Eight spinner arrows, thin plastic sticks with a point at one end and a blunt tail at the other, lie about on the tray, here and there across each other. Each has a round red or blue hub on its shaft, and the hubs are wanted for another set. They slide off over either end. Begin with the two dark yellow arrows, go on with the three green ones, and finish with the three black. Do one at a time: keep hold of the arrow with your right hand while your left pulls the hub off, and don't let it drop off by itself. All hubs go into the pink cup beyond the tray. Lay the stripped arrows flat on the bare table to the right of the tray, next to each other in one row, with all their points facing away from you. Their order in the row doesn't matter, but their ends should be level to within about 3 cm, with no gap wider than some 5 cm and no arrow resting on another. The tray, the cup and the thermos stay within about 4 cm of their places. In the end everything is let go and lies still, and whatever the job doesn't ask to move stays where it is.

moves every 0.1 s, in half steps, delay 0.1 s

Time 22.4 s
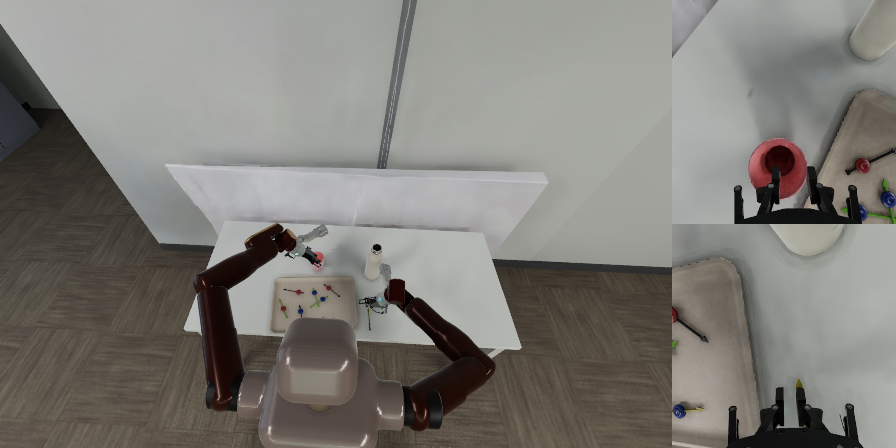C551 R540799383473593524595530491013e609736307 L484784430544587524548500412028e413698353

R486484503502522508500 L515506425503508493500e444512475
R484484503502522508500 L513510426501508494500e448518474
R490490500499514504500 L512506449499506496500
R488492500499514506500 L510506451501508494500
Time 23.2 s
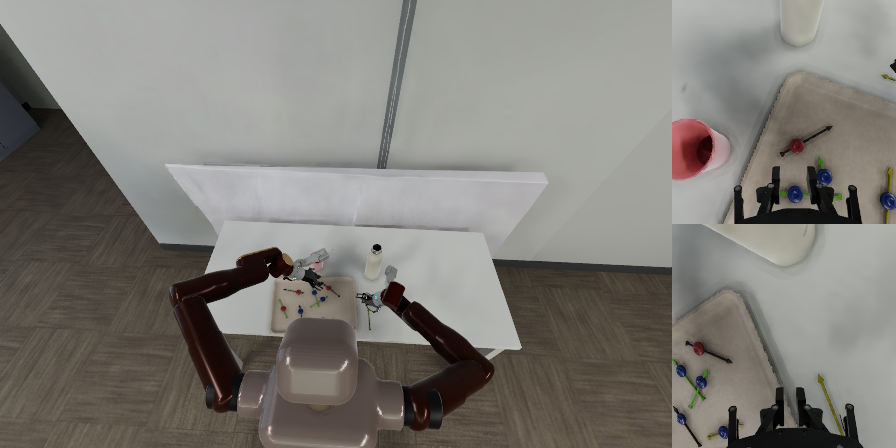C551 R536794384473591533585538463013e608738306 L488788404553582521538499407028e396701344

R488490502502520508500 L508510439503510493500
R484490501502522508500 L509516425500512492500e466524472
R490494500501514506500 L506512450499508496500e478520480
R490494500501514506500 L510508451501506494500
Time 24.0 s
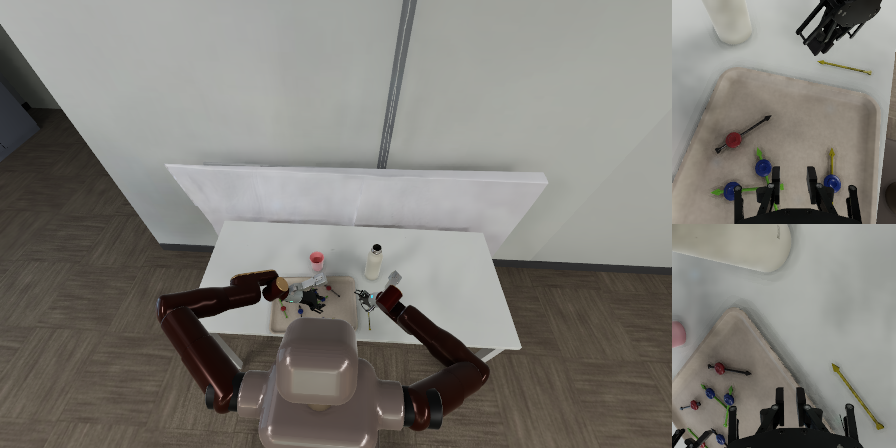C551 R533792385475588540568545443013e606741305 L492792382562576516526499403028e388706337

R492494502501524506500 L505514456503510493500
R488494500501522506500 L504518450501508494500
R488494500500520508500 L505516462501506494500
R492494502500522508500 L503518473499506496500
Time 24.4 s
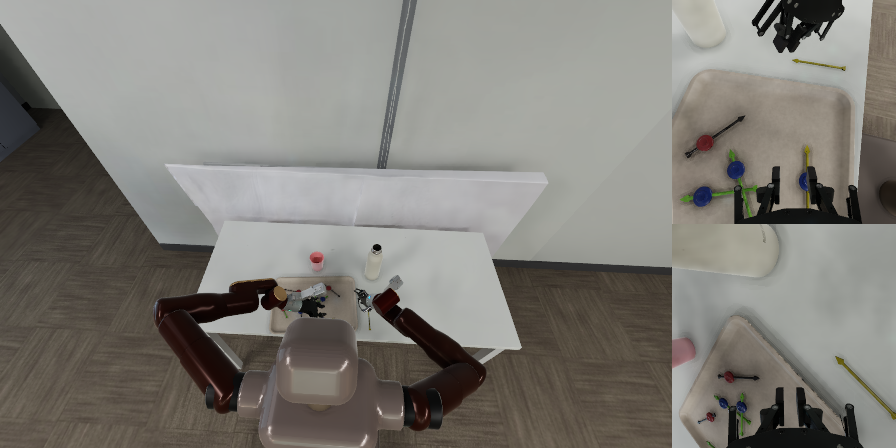C551 R531791385478587544556548433013e605744305 L493795374567573513520500402028e386707335

R492494502501520506500 L502516479
R492494500501514504500 L501510485500502498500e494514493
R494496499501514506500 L502510489e497516495
R494496501501516506500 L501510496
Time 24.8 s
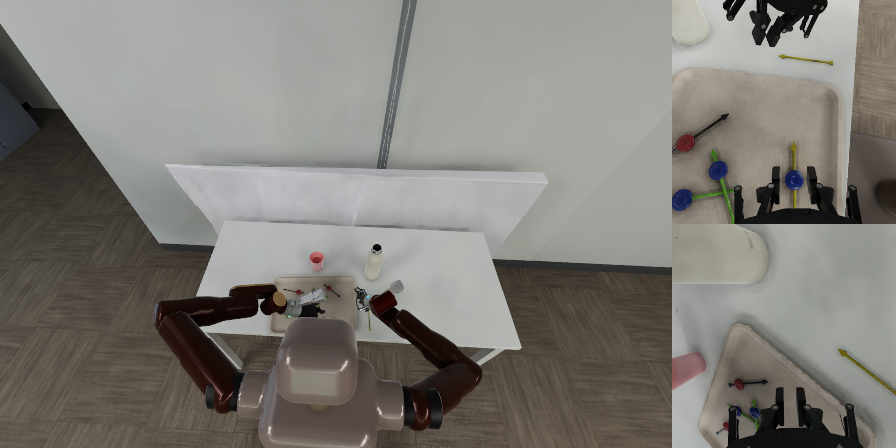C551 R530790386480586547544551426013e603746305 L493798370568572511517499401028e385709334

R492496500501518506500 L500512500502502500500
R492494500501518506500 L500512502
R492496500499518506500 L500508500
R492494502500520508500
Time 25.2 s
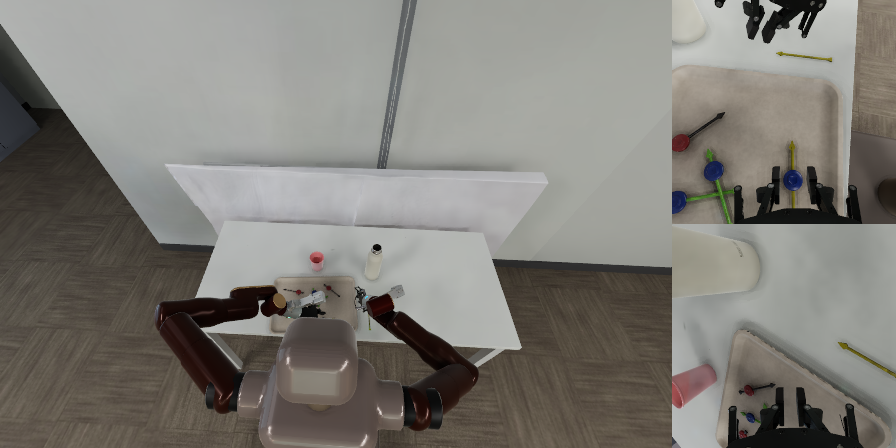C551 R529789386484585550531552421013e601748305 L493800370569572511516500401028e385711334

R492496502501512504500
R496498499
hold
hold
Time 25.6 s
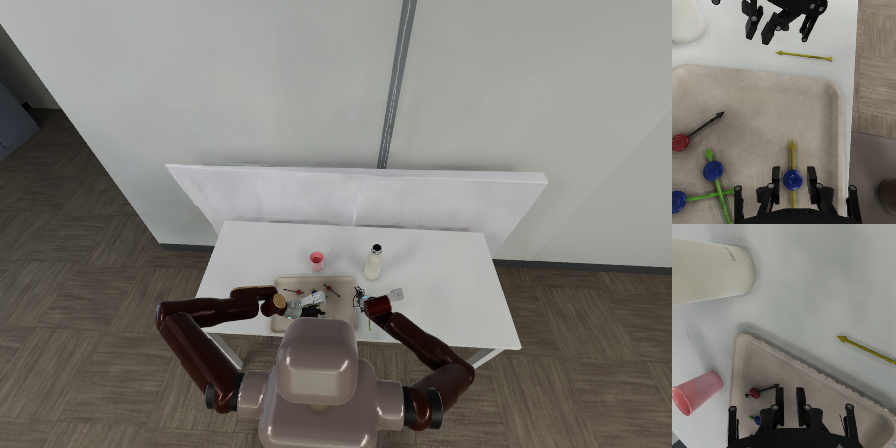C551 R529789386485585551524553419013e599749305 L493800370569572511516500401028e386711334

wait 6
L500506500500500500508
L502512500500500500508
L502510500500500500506
L500510500
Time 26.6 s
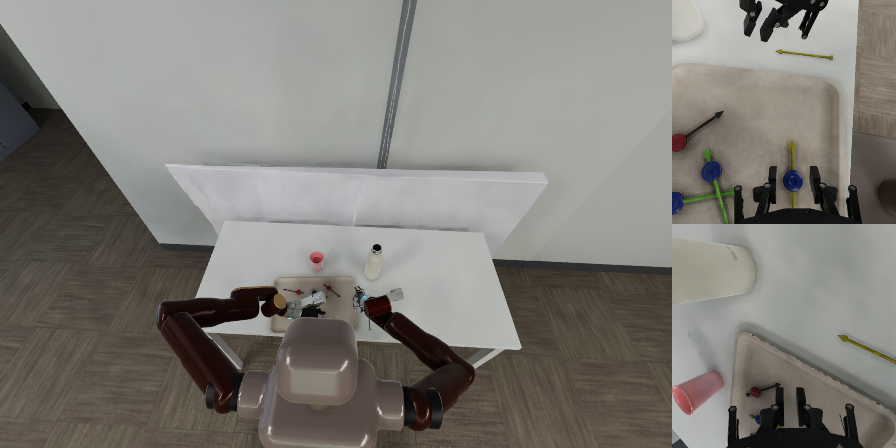C551 R528789386485585551524553419013e599749306 L494802370569572511516500401035e386712335

L500512500
L500510500
L500510500
L500512500
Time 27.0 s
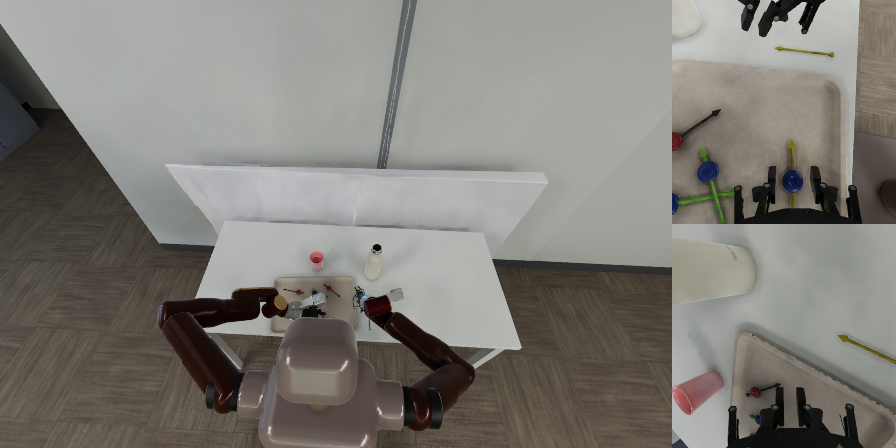C551 R528789386485585551524553419013e599749306 L494803370569572511516500401036e387713335

L500510498
L500506500
L500506502
L498506500
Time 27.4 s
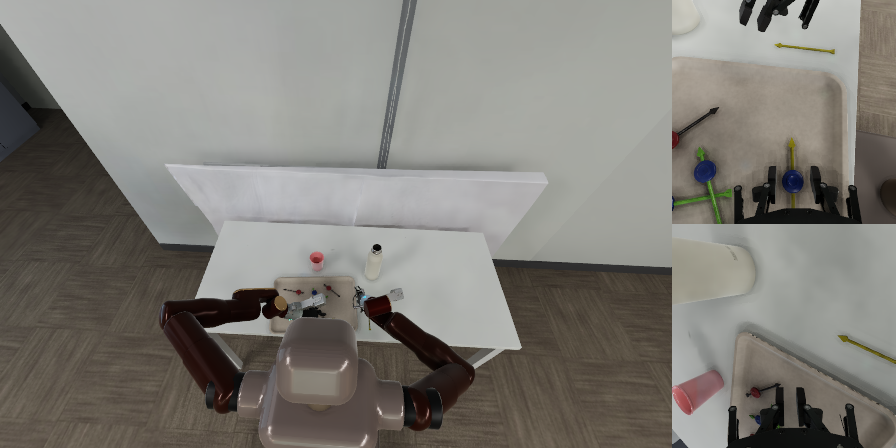C551 R528789386485585551524553419013e599749306 L494805370569572511516500401036e387713335

L498506500
L500504500
L500504500
hold
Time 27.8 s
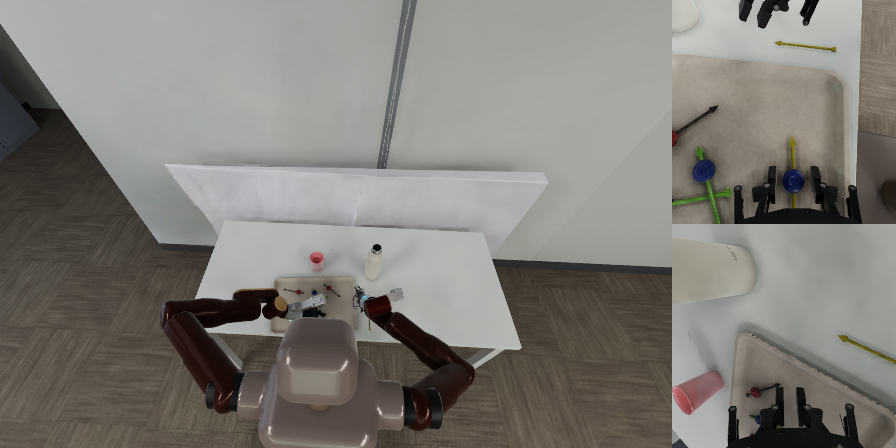C551 R528789386485585551524553419013e599749306 L494806370569572511516500401036e387714336

hold
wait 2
R490500502500500500516 L498500500500500500474
R480500504500500500516 L500500500500500500474
R469500506500498502510 L500500500500500500484
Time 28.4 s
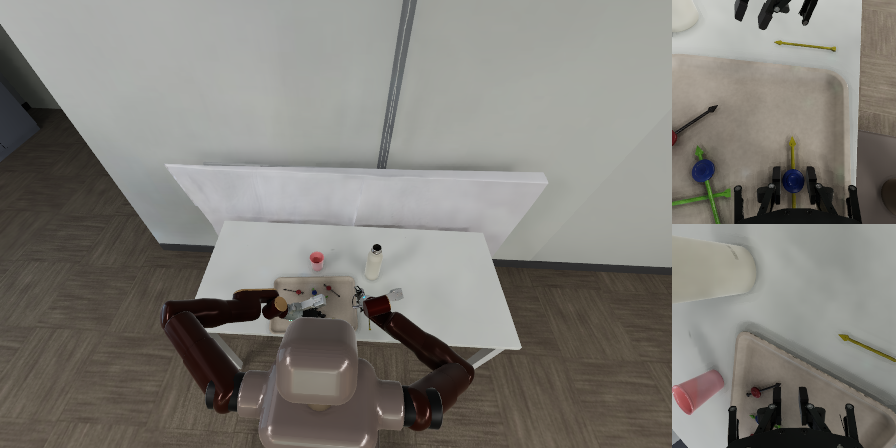C551 R527788386485585551524553419023e598749307 L494806370569572511516500401023e387714336

R463500508e484494532 L500500500500500500491
R457502511e480490541 L500488500500500500491
R452500514 L500476500500500500491
R453504512 L501460526500494500490
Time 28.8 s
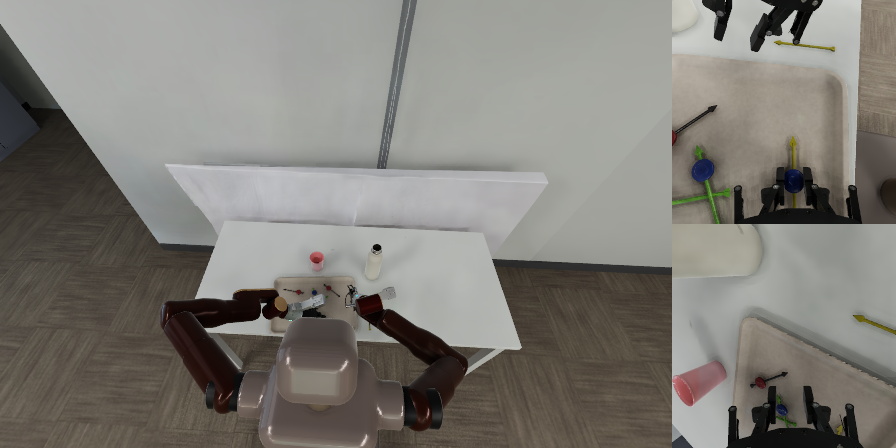C551 R520789388484584551524554419028e595749312 L493805369568572511516500401019e387713336

R459508508 L502452551500490500490
R476506505e489488525 L503464542502494498490
R482506504e495482524 L503476542502490500490
R485506507 L503480546500486500490
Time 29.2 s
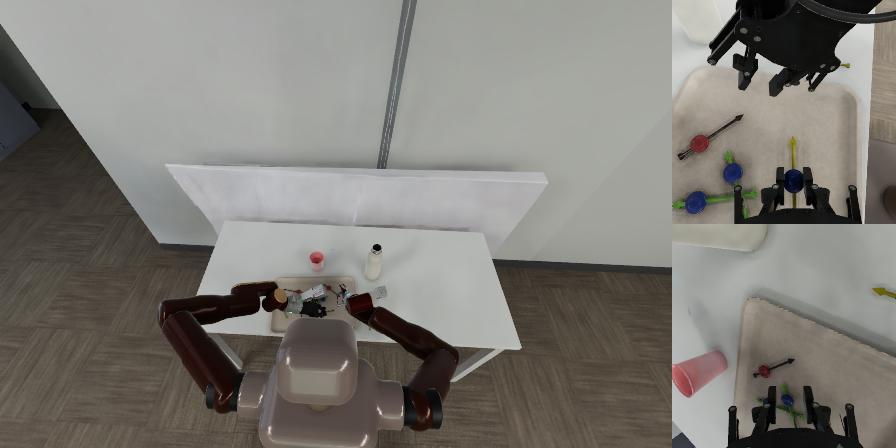C551 R513790389484584551525554419028e590749317 L493799376568572514521499402019e387711336

R482508504 L506478550502488500490
R488504502 L503486532502492500490
R487506505 L507486523e502506502
R483508506e489494515 L508484521
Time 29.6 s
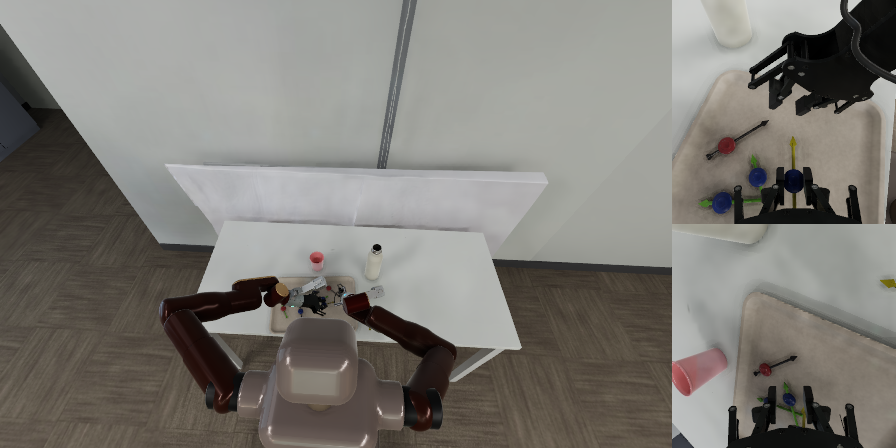C551 R510791390484584551525554419028e588748320 L494796384566572519529500404019e388711337

R482510504e489494515 L510484520500498500490
R489506504 L507488515
R492506502 L505488513
R491506504 L507490507
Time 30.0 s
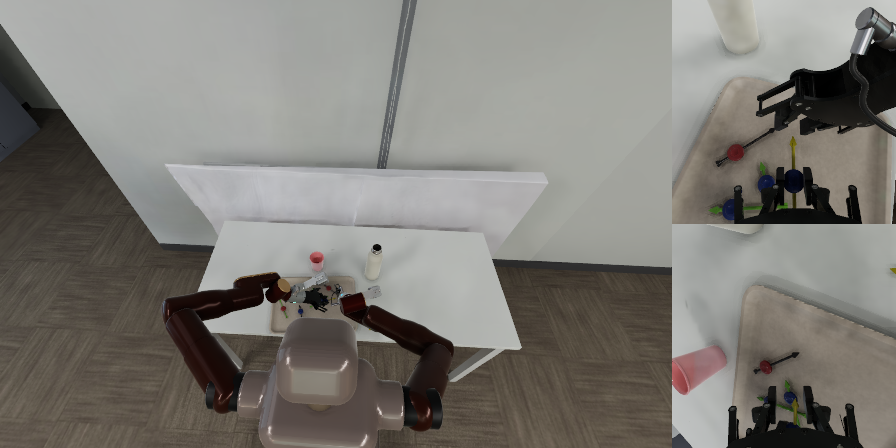C551 R507792390484584551525554419028e587748321 L495794387566572520529499404019e389711338

R488508502 L511488504
R486510503 L513486503
R488510502 L513484502
R492508502 L508490500
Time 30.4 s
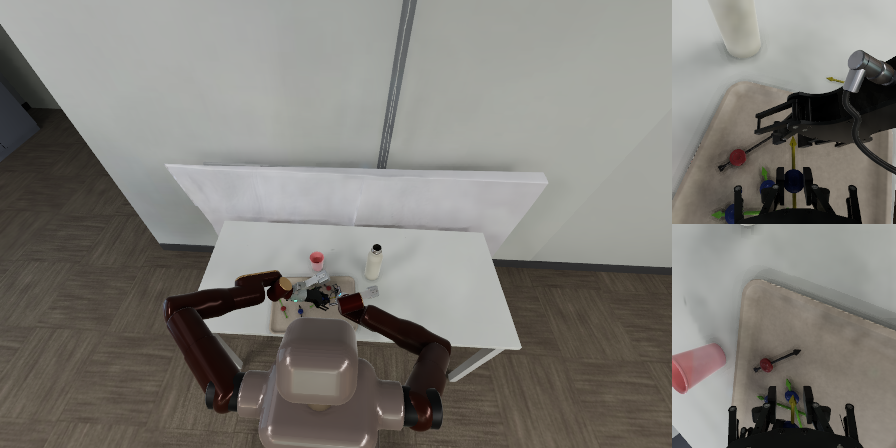C551 R505793391484584551525554419028e585748322 L497792387566572520530499404019e390711339

R498506500 L506494501
L504496501
L502496502
L500496502
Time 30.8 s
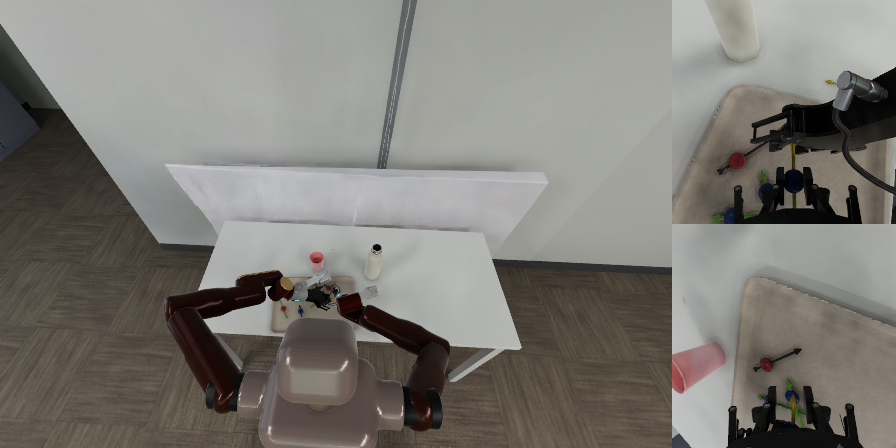C551 R505794391484584551525554419028e585748322 L498792387566572520529499404019e390710339

L500496502
hold
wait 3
R500500500500500500472
R500500498500500500472
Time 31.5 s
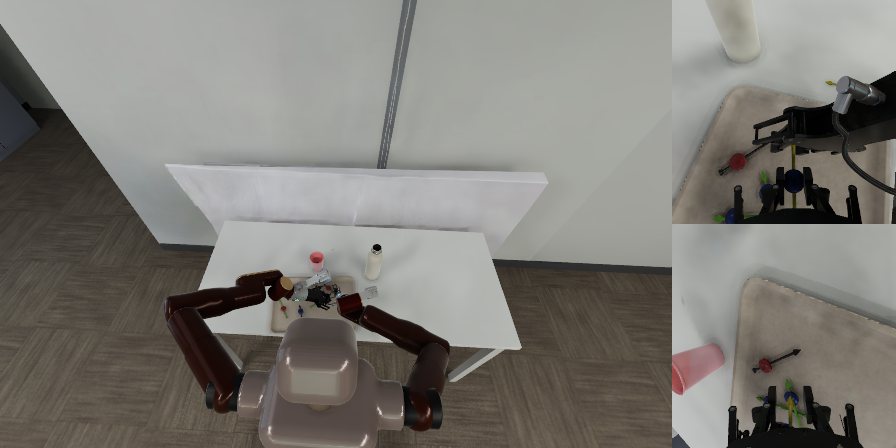C551 R505794391484584551525554419022e585749322 L498792387566572520529500404019e390710339

R500500498500500500484
hold
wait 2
L480500494
L461500488
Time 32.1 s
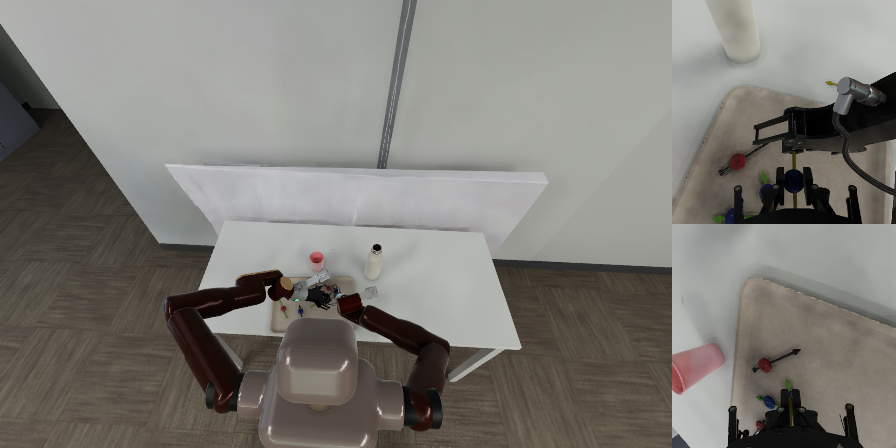C551 R505794391484584551525554419003e585749322 L497791387566572520529499404019e389710338

L448502484
L443502483
L443502483
L444500485
